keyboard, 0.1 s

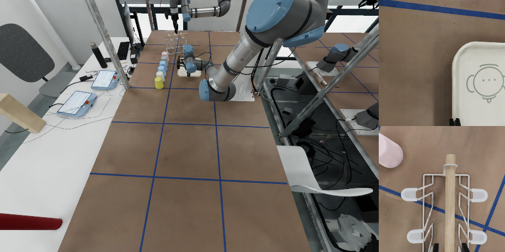R -148 713 1745, 0 100 0, -31 0 95, 33. L -9 859 1185, 2 95 31, 5 -31 95, 4. Camera 914, -1 82 58, 100 1 0

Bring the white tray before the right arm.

R> a2 f5 L> a1 f3 x4
